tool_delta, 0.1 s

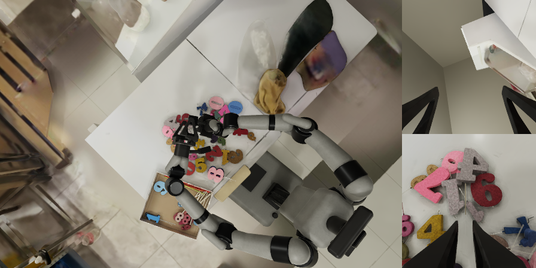R -15 1293 111, -60 80 -1, 15 13 98, 20. L -46 1036 108, 18 10 98, -34 94 -3, 86. Camera 1366, 0 100 6, 100 0 0

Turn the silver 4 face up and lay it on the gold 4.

R501500526502499502499 L500500500500500500501
